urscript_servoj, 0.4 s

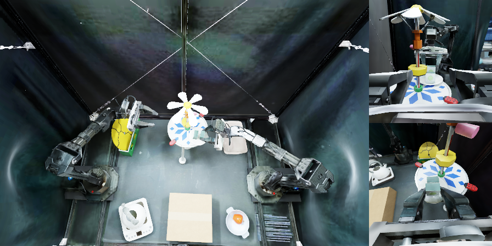R joints -43 -19 35 64 32 -75, 198 -100 268, 16 87 -47, 98 -18 0, 35. L joints 68 -7 28 -99 79 112, 244 139 353, -18 -98 8, -98 18 1, 54. Camera -204 -2 1250, 43 0 -90, 1 -100 1
servoj([-0.7541, -0.3366, 0.6081, 1.1099, 0.5539, -1.3147]) # right
rq_move(121) # right
servoj([1.1858, -0.1161, 0.4879, -1.7317, 1.3852, 1.9565]) # left
rq_move(49) # left

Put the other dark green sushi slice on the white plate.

servoj([-0.7532, -0.3159, 0.6268, 1.1757, 0.5365, -1.3850]) # right
rq_move(255) # right
rq_move(45) # left
